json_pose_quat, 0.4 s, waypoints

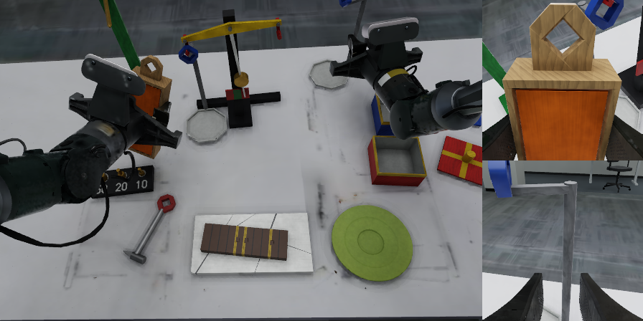R 554 -215 110, 98 13 -17, 14 -99 0, 27. L 387 169 162, 86 -18 -47, -33 -91 -25, 59. Camera 17 -2 569, 52 5 -85, -2 -100 -7
{"right": {"position": [0.554, -0.215, 0.110], "rotation": [0.045, -0.763, -0.051, -0.643], "gripper": 0.027}, "left": {"position": [0.387, 0.169, 0.162], "rotation": [0.020, -0.831, 0.208, -0.515], "gripper": 0.059}}

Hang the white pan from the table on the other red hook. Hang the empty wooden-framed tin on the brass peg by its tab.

{"right": {"position": [0.553, -0.203, 0.118], "rotation": [-0.089, -0.772, 0.124, -0.617], "gripper": 0.028}, "left": {"position": [0.451, 0.215, 0.160], "rotation": [0.071, -0.780, -0.038, -0.620], "gripper": 0.049}}
